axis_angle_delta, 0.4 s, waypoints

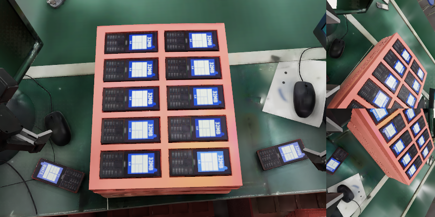R 319 -297 275, 48 36 -80, 70 -70 11, 107. L 394 271 278, 47 -40 -79, -74 -66 -11, 107. Camera 159 27 914, 34 -2 -94, -7 -100 0

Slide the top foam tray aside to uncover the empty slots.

right position: 5.6 2.3 -0.4; rotation: -0.46 0.33 0.83 27.1
left position: 2.9 -3.1 -0.6; rotation: 0.48 0.31 -0.82 29.2
